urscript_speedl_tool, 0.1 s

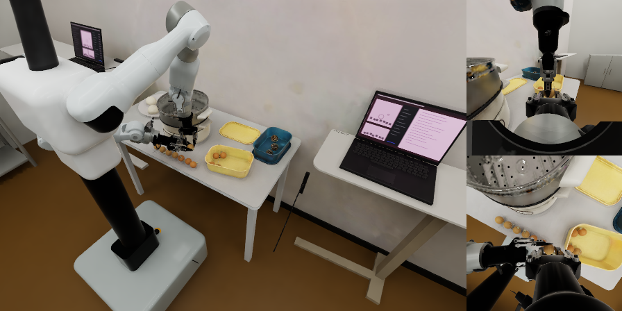R -219 791 934, 0 100 0, 100 0 -5, 37. L -215 798 929, 95 30 -4, -5 0 -100, 36. Camera 913, 0 68 74, 100 0 0

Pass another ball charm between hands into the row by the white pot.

speedl(in_tool([0.002, 0.001, -0.010, 0.00, 0.02, 0.00]), a=5) # right
rq_move(111) # right
speedl(in_tool([-0.026, 0.004, 0.010, -0.02, 0.01, 0.02]), a=5) # left
rq_move(185) # left
